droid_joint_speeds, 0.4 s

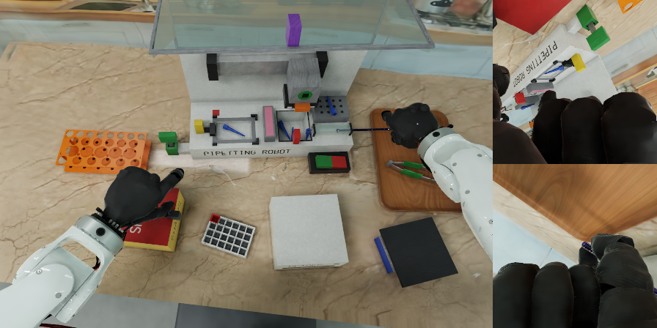R joints -51 -49 37 -54 -62 -13 -7, 614 -319 63, 23 16 -96, -96 -10 -25, 2, tips -17 -124 183, -5 -138 188, -24 -119 108, -11 -113 98, 0 -120 88. L joints 121 -31 -77 -127 71 13 2, 370 181 158, 34 -26 -90, 92 -12 38, 38, tips -49 128 201, -38 170 196, -32 128 106, -16 126 95, -5 130 83. Camera 164 13 777, 41 3 -91, 9 -100 1

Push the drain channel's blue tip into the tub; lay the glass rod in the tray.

[0.09, 0.01, 0.00, 0.30, -0.01, -0.12, -0.12, 1.00, 0.000, 0.000, 0.000, 0.000, 0.000, 0.000, 0.000, 0.000, 0.000, 0.000, 0.000, 0.000, 0.000, 0.000, 0.000, 0.00, 0.00, 0.00, 0.00, 0.00, 0.00, 0.00, 0.55, 0.000, 0.000, 0.000, 0.000, 0.000, 0.000, 0.000, 0.000, 0.000, 0.000, 0.000, 0.000, 0.000, 0.000, 0.000]
